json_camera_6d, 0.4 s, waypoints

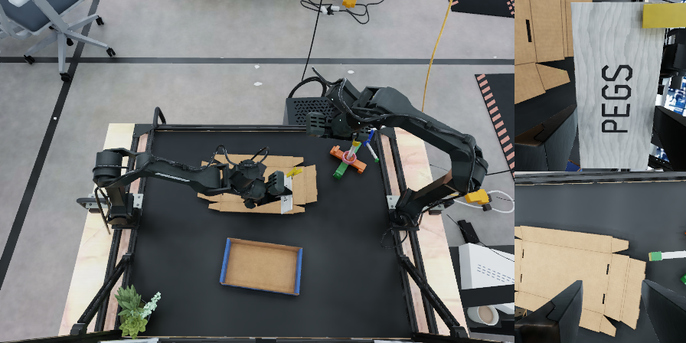R 196 -108 906, -35 16 92, 94 6 35, 41. L 81 74 945, 87 22 45, 50 -36 -79, 53. Camera 1025, 0 -42 -91
{"right": {"position": [0.196, -0.108, 0.906], "rotation": [0.001, -0.986, 0.167, 0.935, 0.061, 0.349], "gripper": 0.041}, "left": {"position": [0.081, 0.074, 0.945], "rotation": [0.008, -0.908, 0.419, 0.501, -0.359, -0.787], "gripper": 0.053}}

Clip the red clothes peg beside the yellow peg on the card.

{"right": {"position": [0.326, -0.201, 0.911], "rotation": [-0.152, -0.984, 0.098, 0.985, -0.143, 0.096], "gripper": 0.042}, "left": {"position": [0.081, 0.074, 0.944], "rotation": [0.008, -0.908, 0.419, 0.501, -0.359, -0.788], "gripper": 0.012}}
